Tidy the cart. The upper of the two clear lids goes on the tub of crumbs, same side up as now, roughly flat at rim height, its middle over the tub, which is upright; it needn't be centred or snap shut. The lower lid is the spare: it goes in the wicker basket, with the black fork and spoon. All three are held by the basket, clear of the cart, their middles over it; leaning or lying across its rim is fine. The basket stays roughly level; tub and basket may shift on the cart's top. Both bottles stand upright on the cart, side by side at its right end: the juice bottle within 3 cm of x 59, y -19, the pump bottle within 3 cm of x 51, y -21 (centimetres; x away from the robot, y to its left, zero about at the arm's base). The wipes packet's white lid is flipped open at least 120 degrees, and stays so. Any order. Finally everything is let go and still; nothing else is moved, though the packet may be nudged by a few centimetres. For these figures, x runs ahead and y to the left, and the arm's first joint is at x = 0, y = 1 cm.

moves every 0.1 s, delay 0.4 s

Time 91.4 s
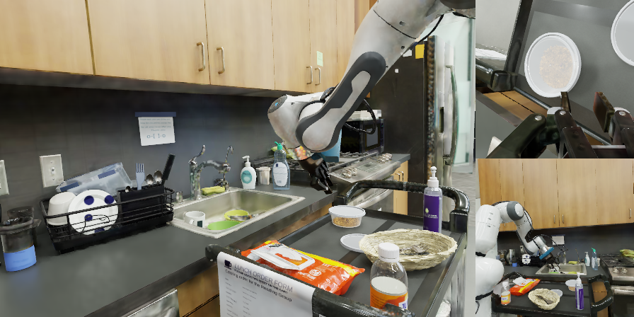C507 R570557478547582533466551421031e605448374

R496502470483480519500
R496506469481477521500
R497505475486480518500
R497510470483476521500
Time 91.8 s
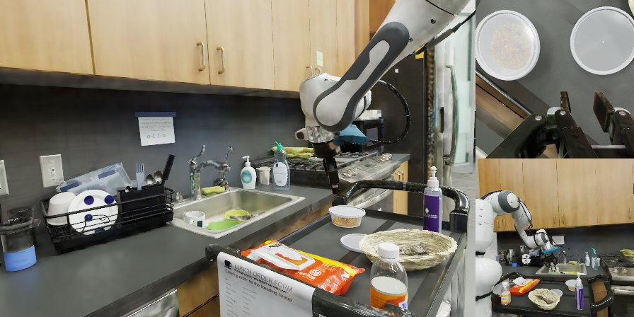C507 R571556467521596517484520403031e616441367

R498507474487481517500
R497516473490478522500
R497514481494484518500
R498524479495481523500
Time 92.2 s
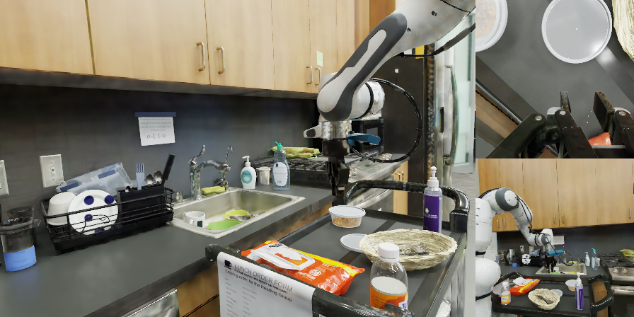C507 R570559459501600499506499400031e619440365

R498520486498486518500
R498531491500488518500
R498541496503491517500
R498549500503495512500
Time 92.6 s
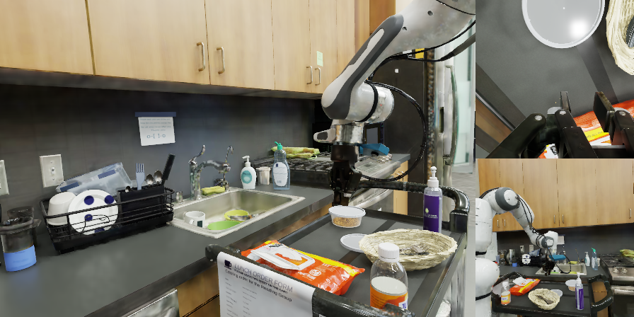C507 R569563452484598486529491405031e621440366

R500554502503498507500
R500551504502501504500
R498546505502502503500
R499535506502503502500
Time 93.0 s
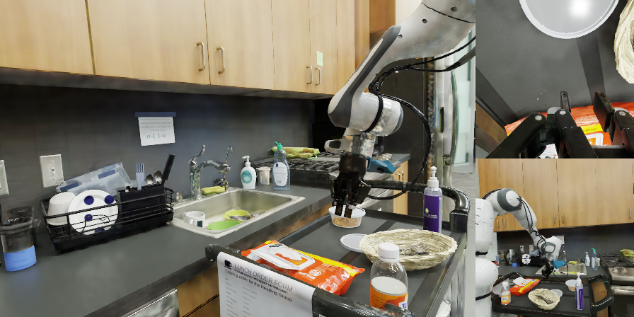C507 R569571447470593480544495410031e621441370

R499526507502503501500
R499516508502503501500
R498510509502503502500
R498505510502504502500
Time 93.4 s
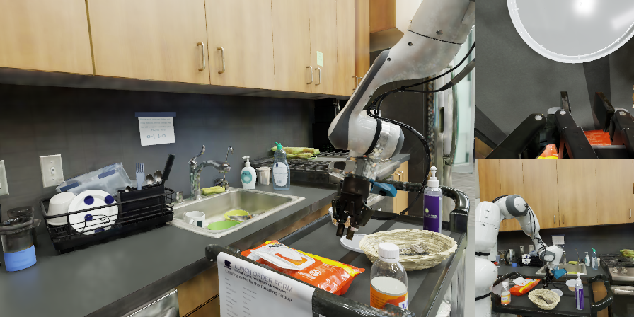C507 R569586446467592479547497412031e618445377

R498503510502504502500
R498502510502504502500
R498501509502504502500
R498501509502504502500
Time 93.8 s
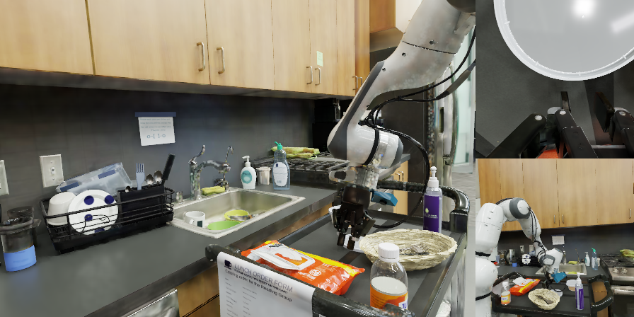C507 R569592446468592479548497412031e616448381

R499501509502503502500
R499502509502503502500
R499502509502504502500
R499502509502504502500
R498502508502504501500
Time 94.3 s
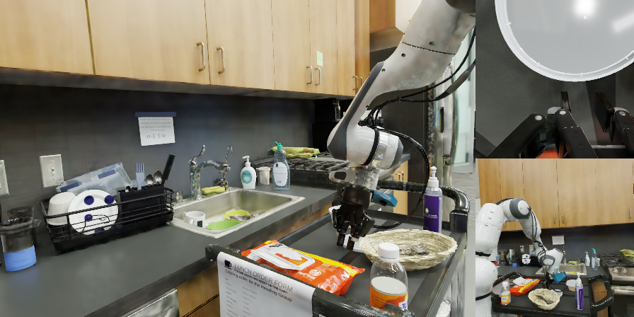C507 R569592446467592480548497412031e616448381

R499501508502504501500
R499501508502503501500
R499501508502504501500
R499501508502504501500
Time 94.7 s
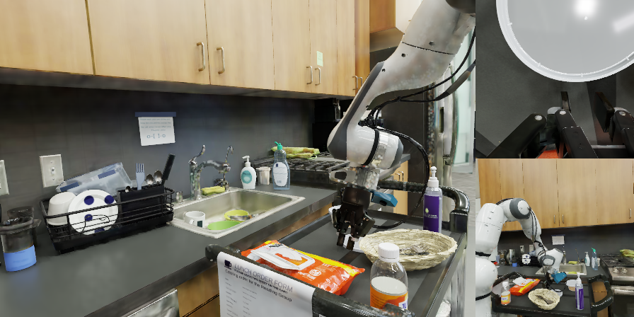C507 R569592446467592480548498412031e617448381

R499501508501504501500
R499501508501504501500
R499501508501504501500
R499501508501504501500
R499501508501504501500
R499502507501503501500
R499502505
R499502502
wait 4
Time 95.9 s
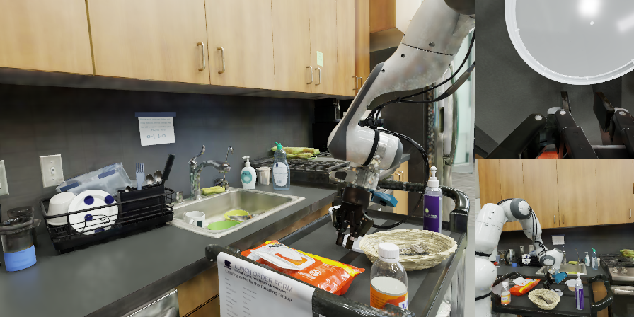C507 R569592448466592481546499411031e617448382

hold
hold
hold
hold
R504500502
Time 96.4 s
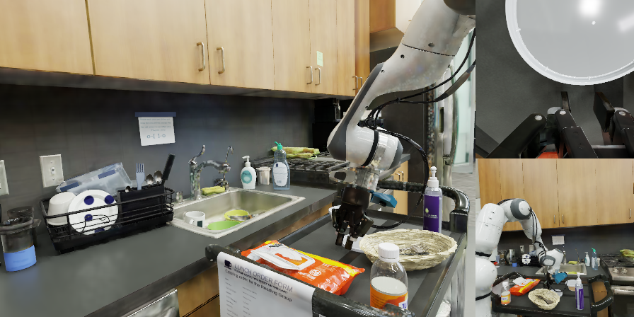C507 R569592448466592482545499411031e617449382

R508501503
R516501506500497500500
R522500507500494500500
R526500508500491500500
R529500508499489500500
R530500508499488499500
R530500509498488499500
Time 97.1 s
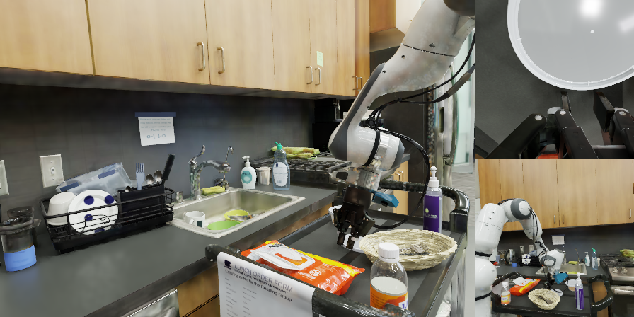C507 R571593449465592482545500411031e618449383

R530500509498488499500
R529500509498488499500
R530500510498488499500
R530500510498487499500
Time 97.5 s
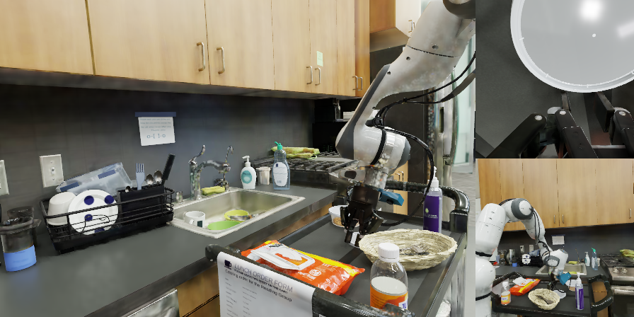C507 R578593452466592481551502414031e620449384

R529500510498487499500
R529500511498487498500
R529500512498487498500
R529500512498487498500
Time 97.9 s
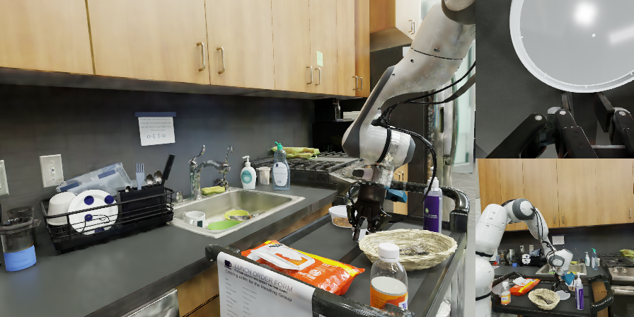C507 R585593456468592478559502419031e622450386

R528500514498488499500
R528500514498489499500
R527500516497492498500
R526501517497494498500
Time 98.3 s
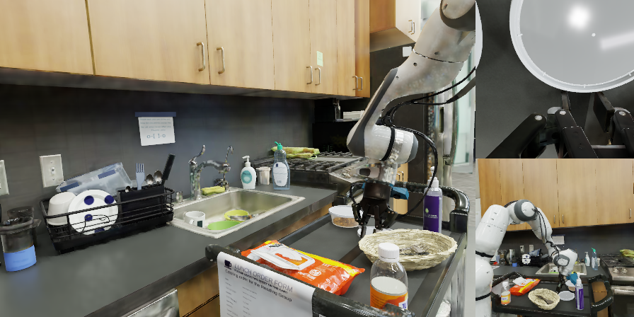C507 R593593460470592476567502426031e624452389

R525501519497495498500
R524501520497496498500
R524500520498496498500
R523500520498496498500e511514515
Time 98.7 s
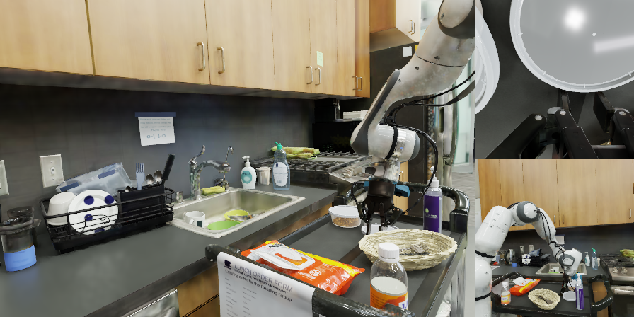C507 R599593465472592474572502431031e626455392

R523500520497495498500e511515515
R522500520497495498500
R518499516497495499500
R514499512497495499500
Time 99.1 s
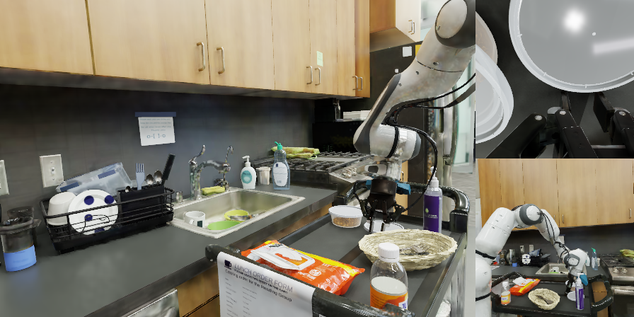C507 R604593472472592473573502432031e627458396

R509499506497496498500
R506499501497496498500
R504499498498496498500
R505498497498497498500
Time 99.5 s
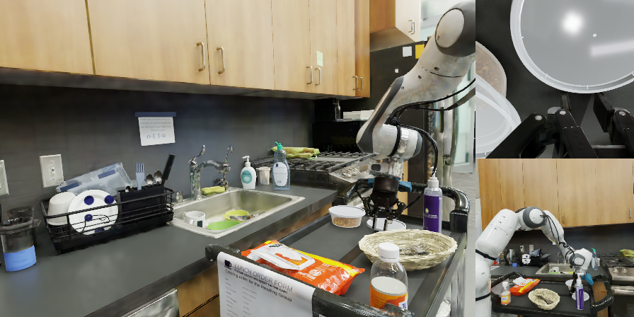C507 R610593478473592473574502433031e630461399

R505498496498497498500
R506498496498497498500
R506498496498497498500
R506498496498497498500
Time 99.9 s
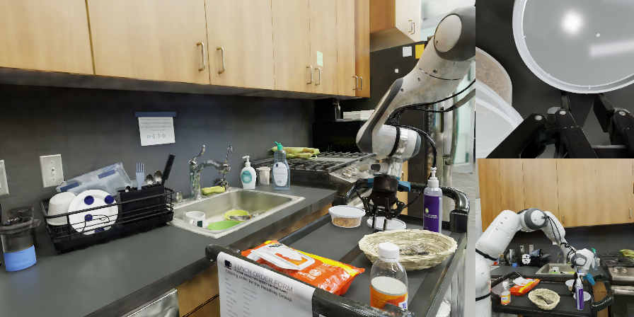C507 R610594480473592472575502434031e630463401

R506498496498497498500
R506498496498497498500
R505498496498498498500
R503498497
R502499498
R501499499
hold
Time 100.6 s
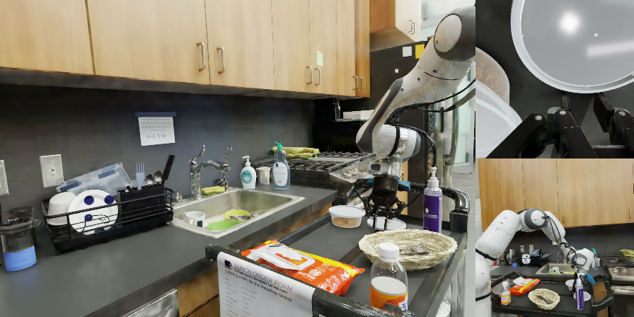C507 R611593479474592471576501435031e630463401

hold
hold
R500494498
R498489496
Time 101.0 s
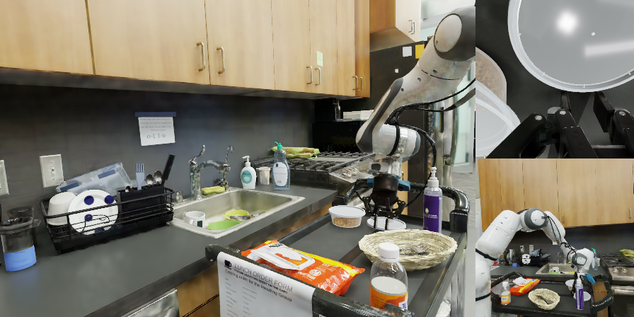C507 R611593479475592470577500436031e630463401

R498473496499502498500
R498458495499503497500
R498438496499513489500
R499423496498522482500
R498417495503534477500
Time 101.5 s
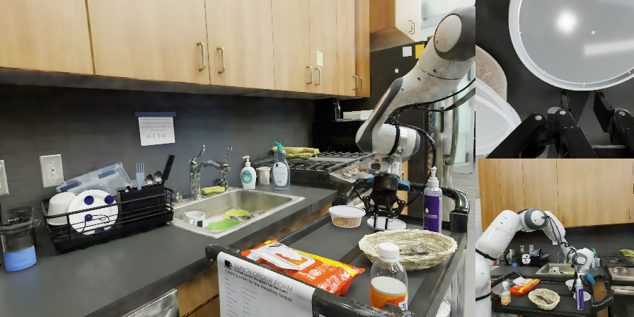C507 R611592479475592470577500436031e630462400

R497417495509543475500
R498435492518549476500
R500454489525551476500
R502478486528548478500
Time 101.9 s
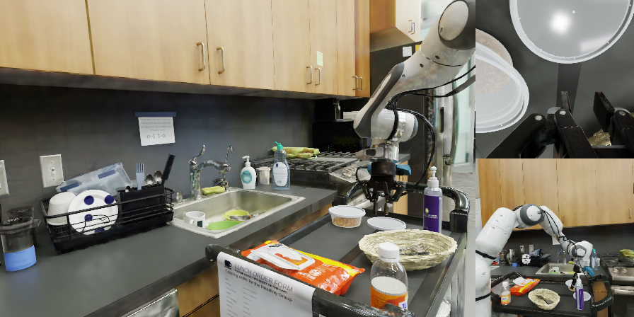C507 R611578480481594471568491427031e629457395

R500492483524537485500
R499500484523533487500
R500502487520527490500
R501506490521528490500
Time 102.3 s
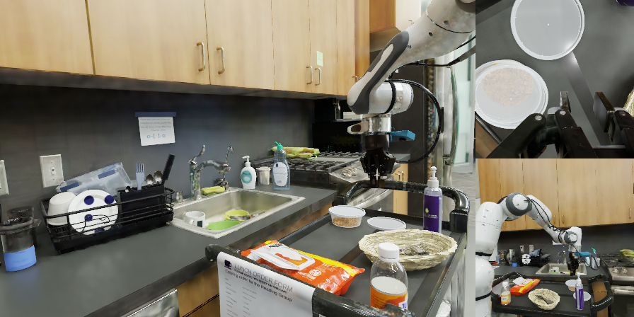C507 R611558484499600492525492403031e626446380

R499507491520525493500
R498510492522527492500
R497510492521525494500
R496515493524525495500
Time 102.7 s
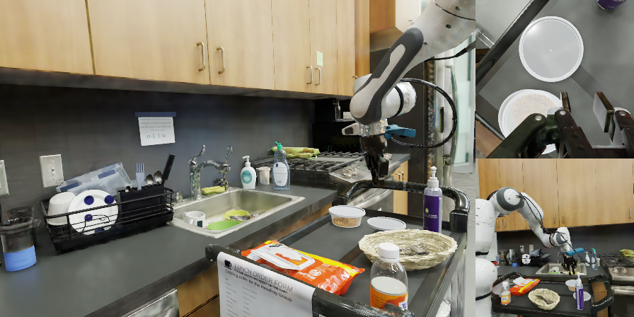C507 R611557482518598511493512401031e625441371

R495517494522520497500
R495525494523520497500
R495526495521517499500
R495533496523515499500
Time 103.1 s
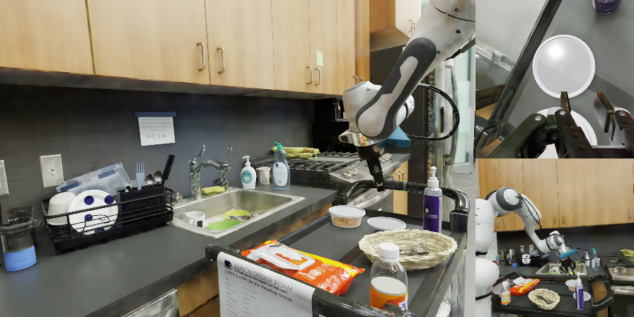C507 R612560482534591524471534411031e623441370

R494529496518510501500
R494536496522510500500
R495541495520507500500
R495547495519505500500
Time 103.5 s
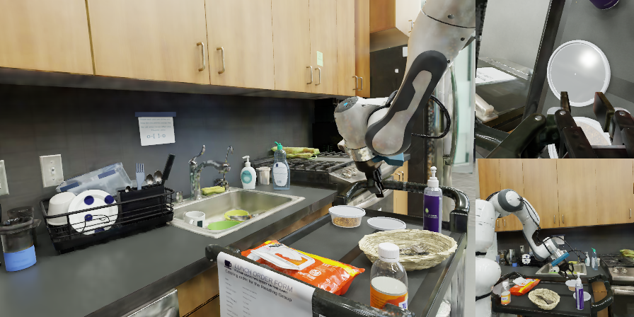C507 R613565482546581536458556428031e620442372

R496549493512503501500
R497546493506502501500
R497534496503501502500
R496525499
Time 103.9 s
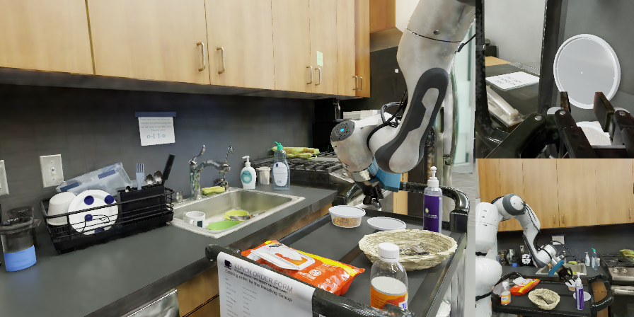C507 R612573483552570548455571446031e614446376

R495518500
R495515499
R494513498
R494512497
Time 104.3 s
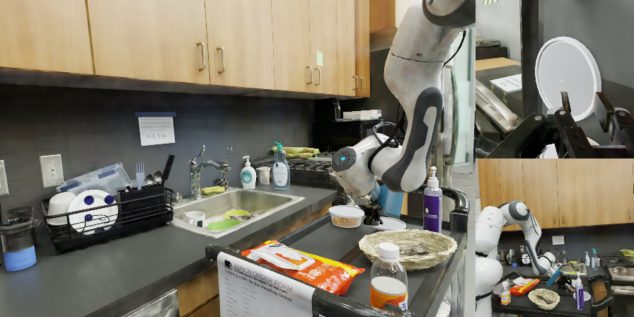C507 R613586481554566552454575452031e608451382

R494510496
R494509496
R495507496499499503500
R495506496499499503500e502500501
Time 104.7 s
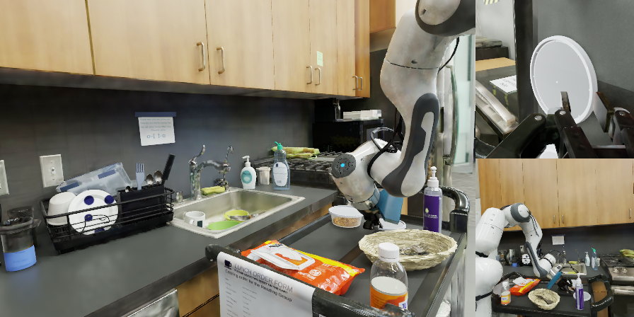C507 R613589482555565552454576453031e607453384

R495506496499499503500
R495506495499499503500
R495506495
R495506495
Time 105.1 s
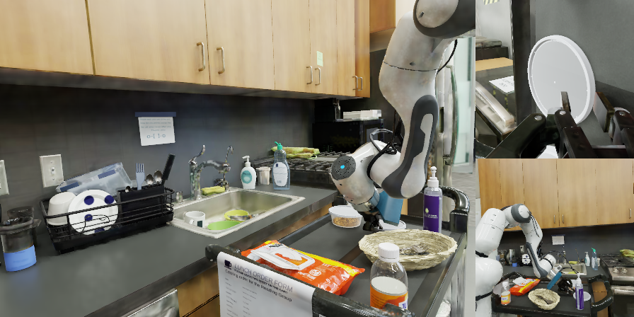C507 R613590483555565553454576453031e606454385

R495506494
R495506494
R495506494
R495506494
R495506494
R496506495
R498504495
R499503496
R500501496
